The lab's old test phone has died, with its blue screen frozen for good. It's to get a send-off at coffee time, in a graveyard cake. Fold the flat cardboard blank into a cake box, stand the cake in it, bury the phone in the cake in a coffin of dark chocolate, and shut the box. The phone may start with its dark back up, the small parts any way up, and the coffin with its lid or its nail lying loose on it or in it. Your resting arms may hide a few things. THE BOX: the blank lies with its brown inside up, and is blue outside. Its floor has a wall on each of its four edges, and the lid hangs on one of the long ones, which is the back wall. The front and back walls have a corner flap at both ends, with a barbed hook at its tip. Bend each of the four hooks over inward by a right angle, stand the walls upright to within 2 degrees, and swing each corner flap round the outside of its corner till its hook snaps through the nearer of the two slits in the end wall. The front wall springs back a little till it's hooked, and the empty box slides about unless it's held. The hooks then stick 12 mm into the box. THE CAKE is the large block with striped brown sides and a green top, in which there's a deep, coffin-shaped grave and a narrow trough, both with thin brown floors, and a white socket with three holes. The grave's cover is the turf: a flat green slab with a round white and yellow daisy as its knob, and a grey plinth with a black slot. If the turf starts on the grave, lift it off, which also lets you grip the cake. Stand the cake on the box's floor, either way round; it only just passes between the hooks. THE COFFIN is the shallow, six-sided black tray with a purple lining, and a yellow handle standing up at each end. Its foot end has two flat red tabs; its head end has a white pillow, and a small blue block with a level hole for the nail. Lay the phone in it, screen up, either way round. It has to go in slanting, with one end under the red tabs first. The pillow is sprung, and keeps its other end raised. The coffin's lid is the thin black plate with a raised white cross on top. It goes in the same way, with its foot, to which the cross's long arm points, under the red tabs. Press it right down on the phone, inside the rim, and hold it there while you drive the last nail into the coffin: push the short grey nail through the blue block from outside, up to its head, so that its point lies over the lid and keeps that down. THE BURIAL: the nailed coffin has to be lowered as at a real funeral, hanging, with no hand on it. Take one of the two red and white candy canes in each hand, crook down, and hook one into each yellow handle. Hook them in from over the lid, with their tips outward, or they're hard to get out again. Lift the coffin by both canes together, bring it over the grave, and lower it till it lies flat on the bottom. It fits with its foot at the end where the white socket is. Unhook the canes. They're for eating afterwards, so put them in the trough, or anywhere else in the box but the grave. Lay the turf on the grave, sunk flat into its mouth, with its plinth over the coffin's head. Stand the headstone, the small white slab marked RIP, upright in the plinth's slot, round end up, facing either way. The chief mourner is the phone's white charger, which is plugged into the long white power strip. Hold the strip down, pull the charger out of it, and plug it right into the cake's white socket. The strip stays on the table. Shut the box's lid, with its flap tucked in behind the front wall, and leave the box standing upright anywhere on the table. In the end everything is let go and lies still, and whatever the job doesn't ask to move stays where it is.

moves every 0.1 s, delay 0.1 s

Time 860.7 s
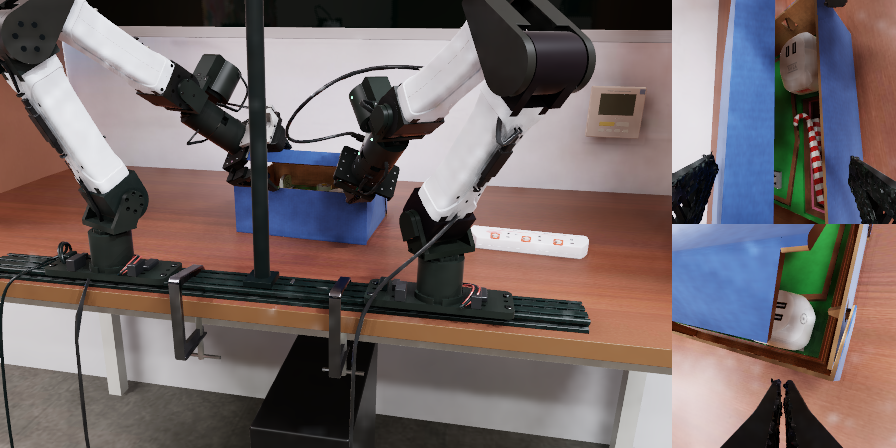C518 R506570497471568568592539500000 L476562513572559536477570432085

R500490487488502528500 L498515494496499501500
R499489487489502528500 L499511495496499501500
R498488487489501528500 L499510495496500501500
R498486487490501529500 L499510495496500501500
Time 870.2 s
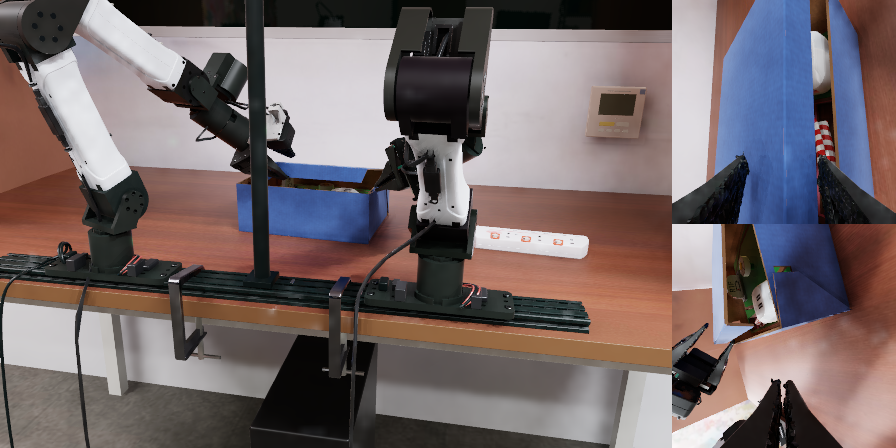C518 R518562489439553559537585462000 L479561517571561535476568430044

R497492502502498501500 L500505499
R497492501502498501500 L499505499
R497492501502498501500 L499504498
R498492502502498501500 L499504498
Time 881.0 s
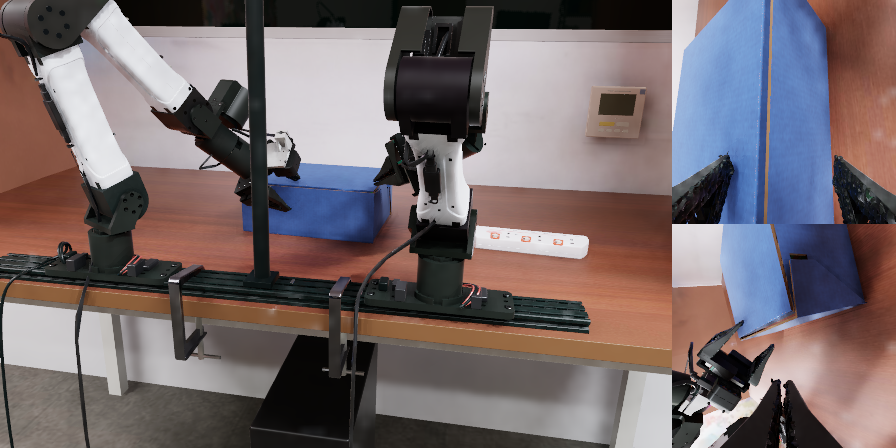C518 R517560490438551560537586465000 L481573512570563534478564427064

L502496507
L502496507
L502495507
L502496507
L502496507
L501496508
L501496508
L502496508
L502496507
L502495507
L502495507
L502496508501499500495
L502496508501499500495
L501496507501499500492
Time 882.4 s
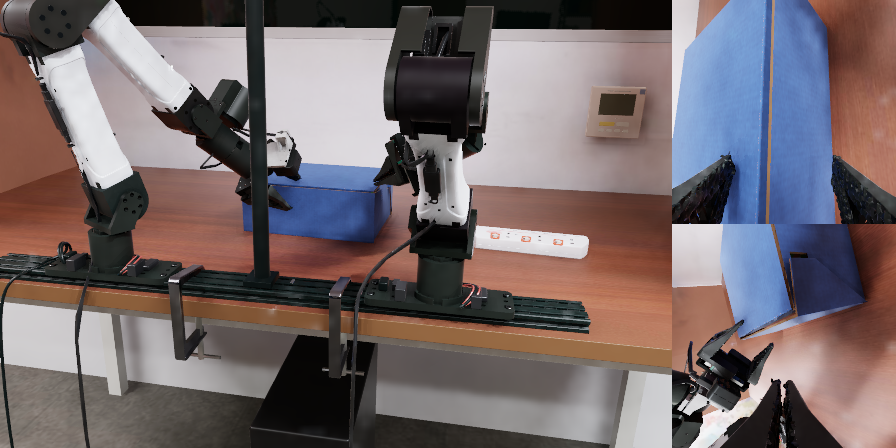C518 R517560490438551559537586465000 L481573512570563534478564427061

L501497506501499500492
L501498505500499500492
L500499504500499500492
L500500504499499500492
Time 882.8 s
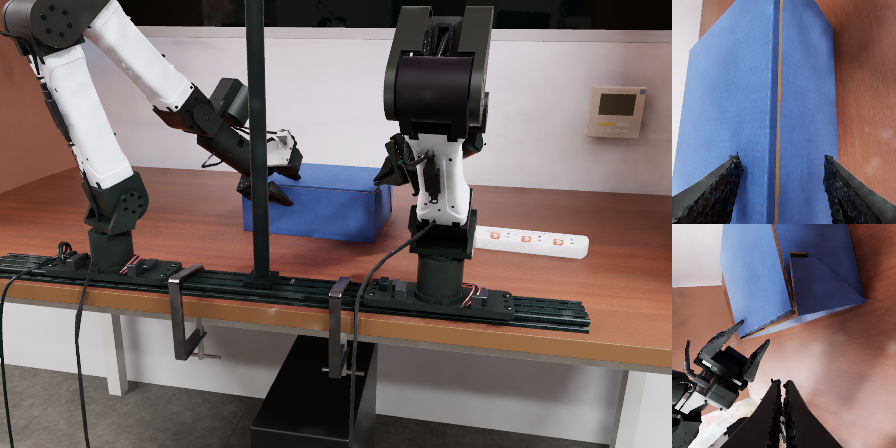C518 R517560490438551559537586465000 L481572513570562535479565427050

L499500503499500501492
L499501502499500501492
L500501501499500500492
L499502500499500500492
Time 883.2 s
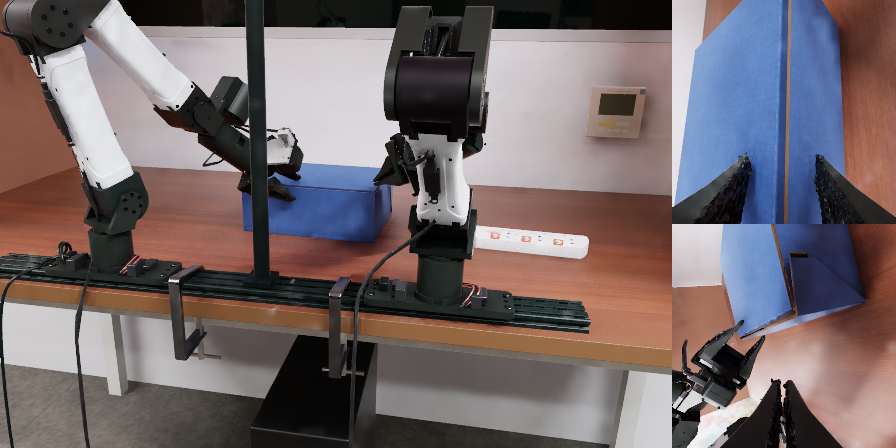C518 R517560490438551559537586465000 L482571514570561537479566428039

L499503500498500501492
L499503499498500501492
L499503499498500501492
L498504498498501501492
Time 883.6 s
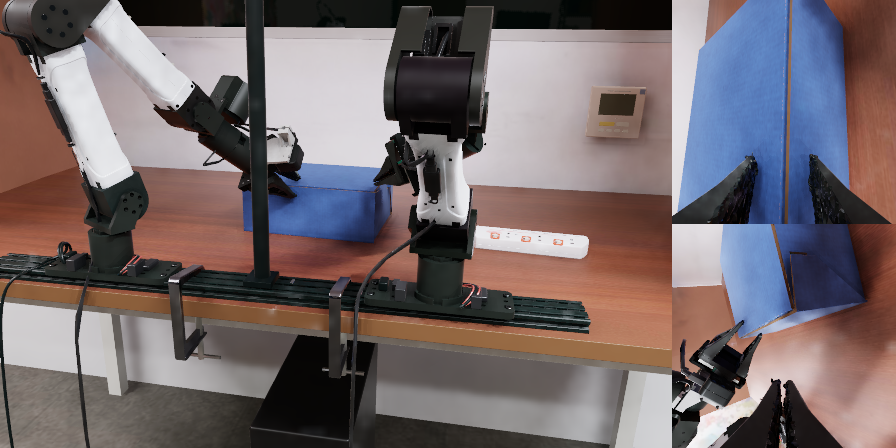C518 R517560490438551559537586465000 L482570515570561537480567428033

L498504498498501501495
L498505499498500501492
L498505499498500501492
L498505499498500502495
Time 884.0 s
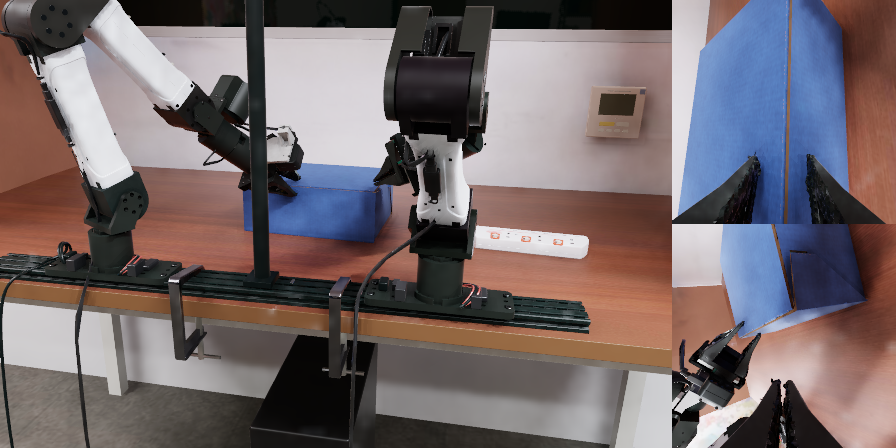C518 R517560490438551559537586465000 L482570515570561537480567428029

L498505499498500502495
L498505499498500502506
L498505499
L498505499
L498505499
L498505499
L498505499
L498505499
L498506499
L498506499
L498506499
L498506499
L498506499
L498506499
L498506499
L498506499
L498506499
L498506499
L498506499
L498506499
L498505499
L498506499
L499503499498500502540
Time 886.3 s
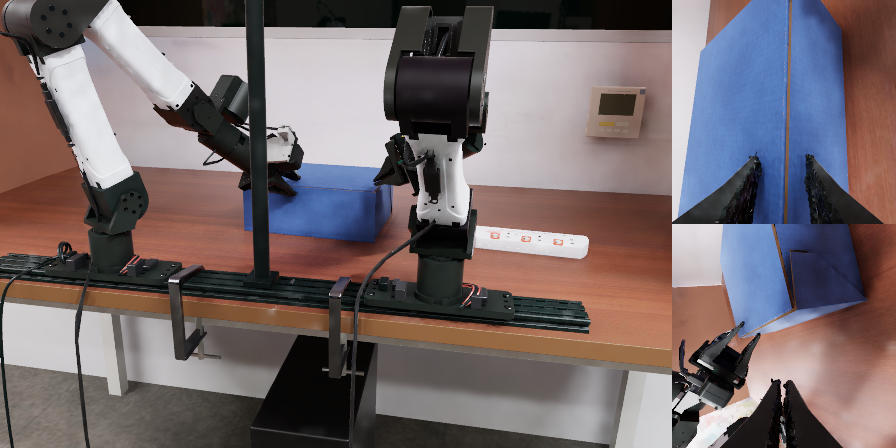C518 R517560490438551559537586465000 L482570515571560537480567428028

L500500500498500502540
L499495502500499501537
L499487505502499499518
L494480504504499498509
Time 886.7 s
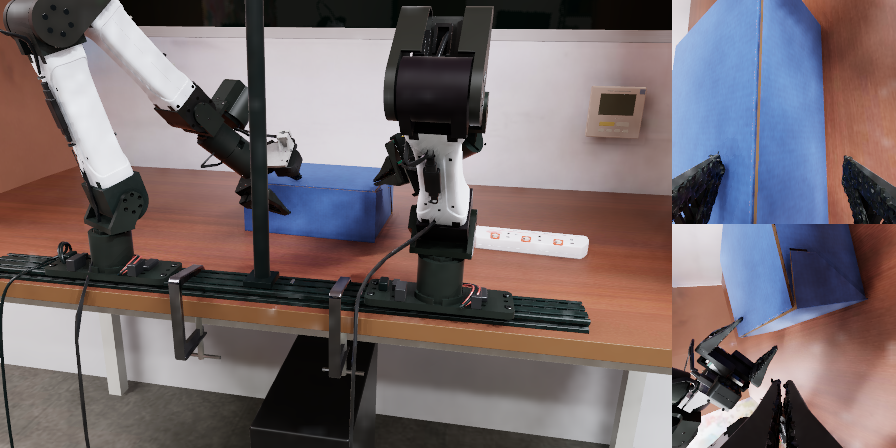C518 R517560490438551559537586465000 L481574512568566532476561425080

L489473503505499497500
L487468500506500496500
L486464501507500495500
L493469503507501495500
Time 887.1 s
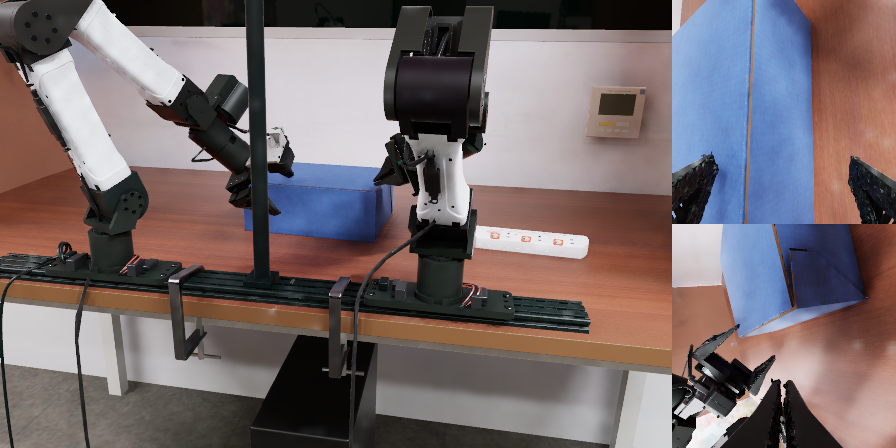C518 R517560490438551559537586465000 L475571509566568531477558422085

L499475506508502495500
L502480508507502496500
L502481508507501497500
L502481508507501497500
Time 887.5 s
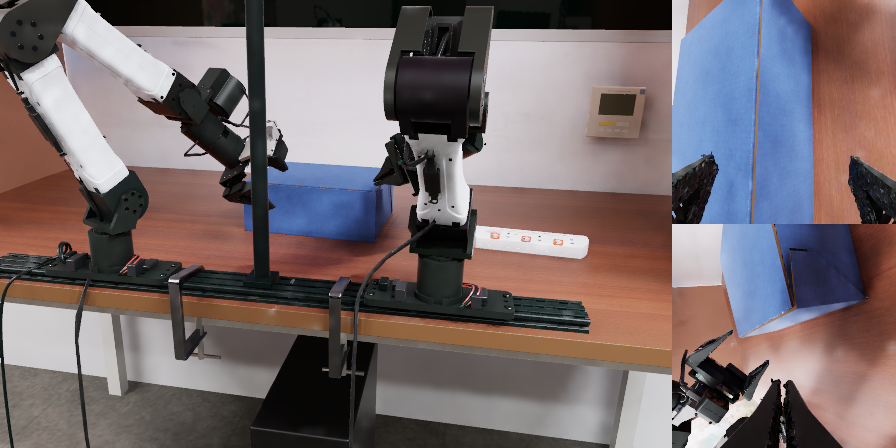C518 R517560490438551559537586465000 L474569508567567531477559423085

L503480508507501496500
L503480508507501496500
L503480508507501496500
L503480508507501496500
L503480508507501496500
L503480508507501496500
L503482508506501497500
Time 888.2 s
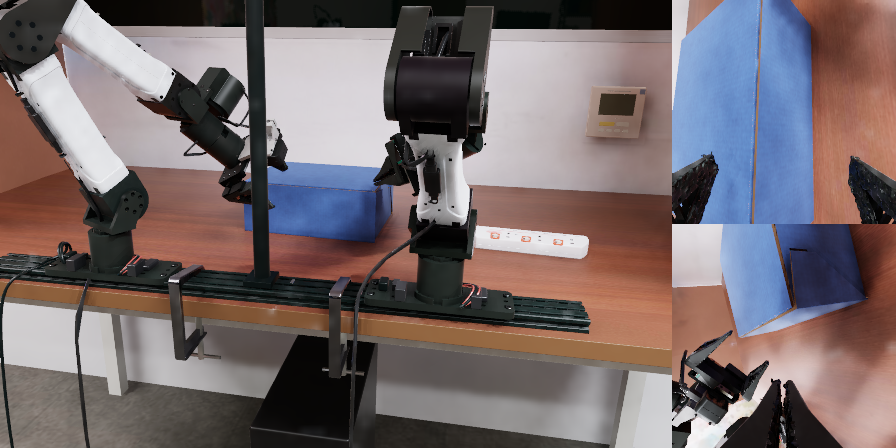C518 R517560490438551559537586465000 L474568508568566532477560424085

L503486507505501497500
L503488506504501498500
L503488506504500498500
L504488506504500498500
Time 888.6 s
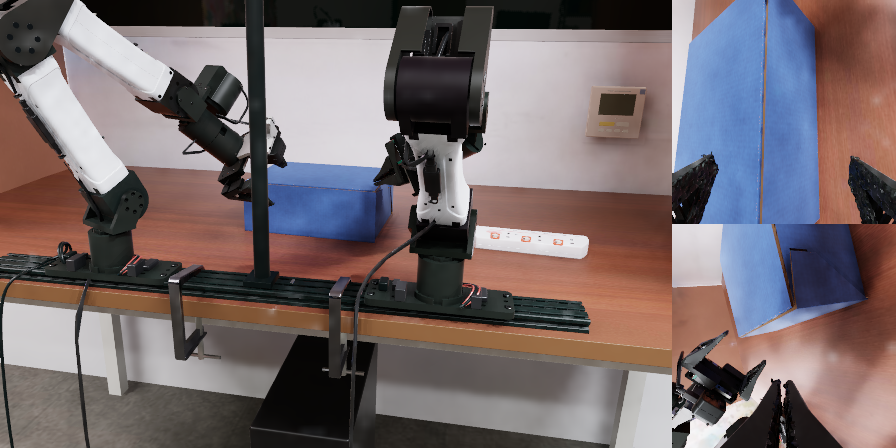C518 R517560490438551559537586465000 L474567509568566533477561425085

L504488506503500498500
L503489506503500498500
L504489506503500498500
L504489506503500498500
L504489506503500498500
L504489506503500498500
L504489506503500498500
L503491505503500498500
L502494503
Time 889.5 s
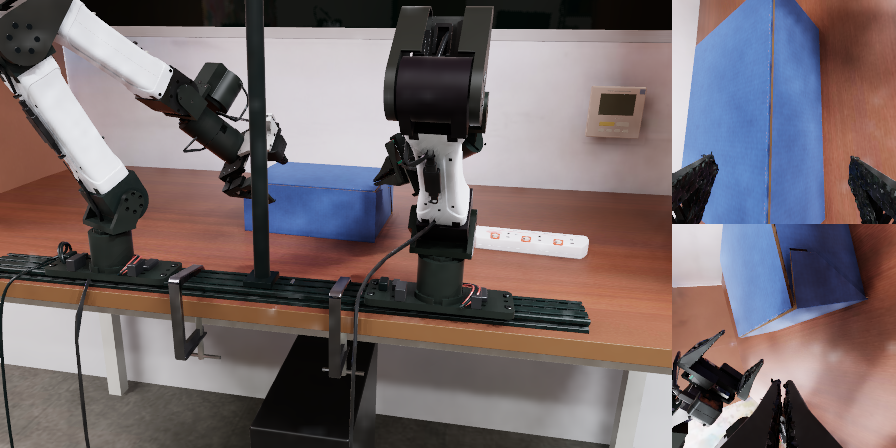C518 R517560490438551559537586465000 L475566509569564533477563426085

L501497502
L501497501
L500497501
L500497501
L500497501
L500497501
L500497501
L500498501
hold
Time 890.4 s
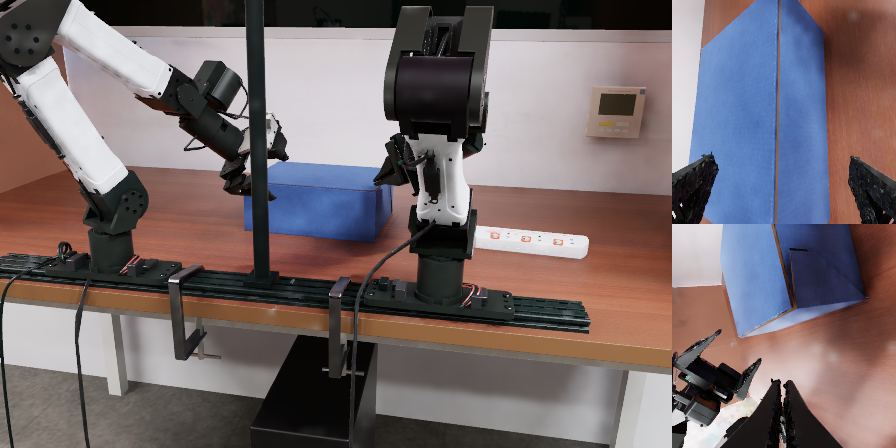C518 R517560490438551559537586465000 L475565510569563534478564426085

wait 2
R504498502506497496540 L492497503497497496500
R509495503511493491540 L483494505493495493500
R512493504516489487540 L477493504490494491500
R514489507521487485540 L477496499488495490500
